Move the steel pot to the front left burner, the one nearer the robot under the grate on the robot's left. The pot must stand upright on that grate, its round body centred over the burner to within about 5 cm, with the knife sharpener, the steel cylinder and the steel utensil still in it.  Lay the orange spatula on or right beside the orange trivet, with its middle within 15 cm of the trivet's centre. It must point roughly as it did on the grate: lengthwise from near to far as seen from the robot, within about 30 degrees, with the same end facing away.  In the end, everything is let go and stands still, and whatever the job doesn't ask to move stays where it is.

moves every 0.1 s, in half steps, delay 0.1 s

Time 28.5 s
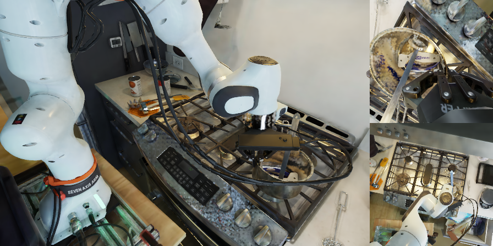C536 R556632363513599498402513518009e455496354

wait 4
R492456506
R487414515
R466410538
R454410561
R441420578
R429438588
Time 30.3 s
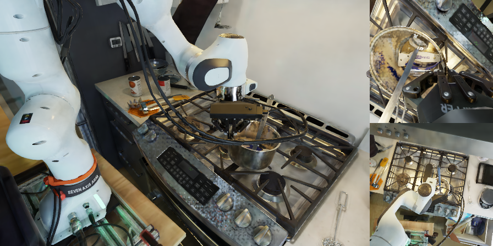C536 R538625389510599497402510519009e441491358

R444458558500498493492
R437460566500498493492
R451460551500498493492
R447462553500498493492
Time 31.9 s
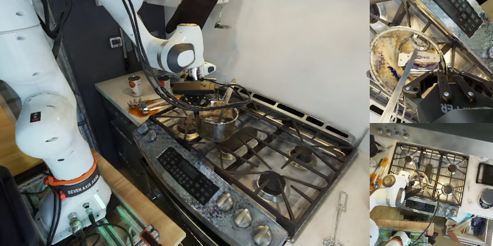C536 R509624426510600499402510519009e432490363

R453460554498498494492
R449460562497498492492
R462460549498498494492
R460462556498498494492
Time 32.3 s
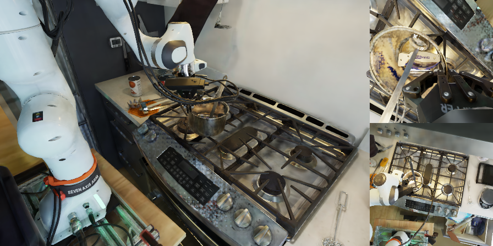C536 R502624434510599498402510519009e431490364

R460464559498498494492
R452466569498498494492
R463470556
R461472561
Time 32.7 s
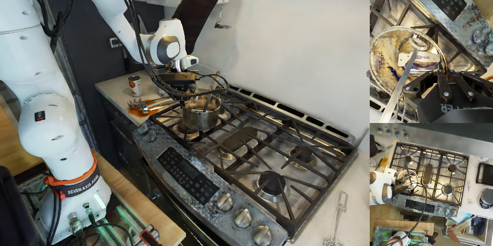C536 R495623442511599499402511519009e430490366

R459474565
R455474575
R465474560
R468490557
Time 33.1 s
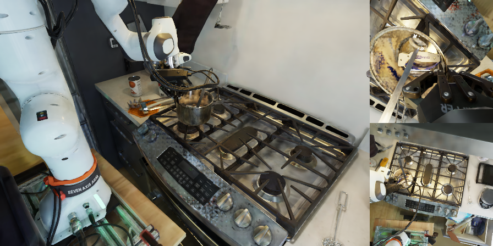C536 R488623451512599499403512519009e431491368

R475504547
R477512543
R477514543
R484506538
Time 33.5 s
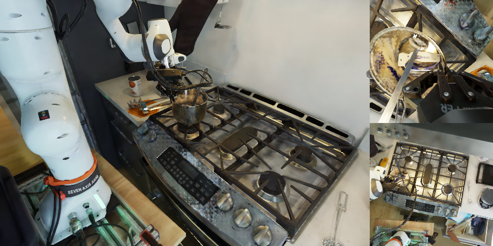C536 R483626457512599498403512519009e434492371

R492502532
R498498524
R503496520502496496492
R503496518502496496492
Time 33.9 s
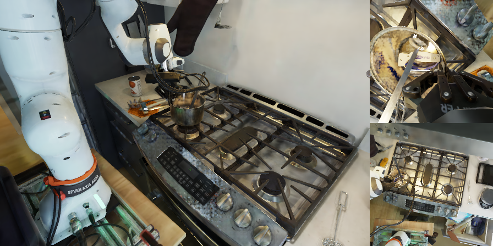C536 R481631459511599496402511519009e438494374

R505492516502496496492
R504494515504496495492
R501498512
R502502509
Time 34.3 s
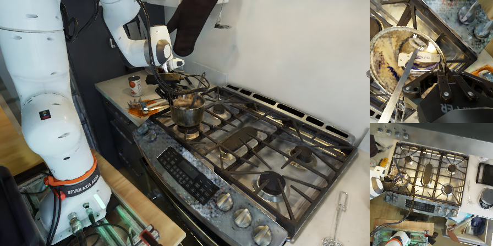C536 R482632460511599497402512519009e439495375

R500500507
R499500506
R498498504
R496498505
